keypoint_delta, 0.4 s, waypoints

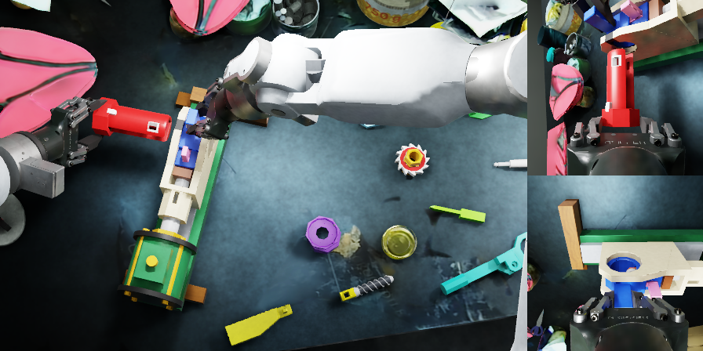R -111 1113 445, -49 87 11, -23 0 -97, 26. L -262 1142 467, 41 69 59, -14 69 -71, 56. Camera 1278, 0 95 31, 100 0 0

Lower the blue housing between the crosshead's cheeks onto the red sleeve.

R500500500494500475506500525 L505510503505473527494530469
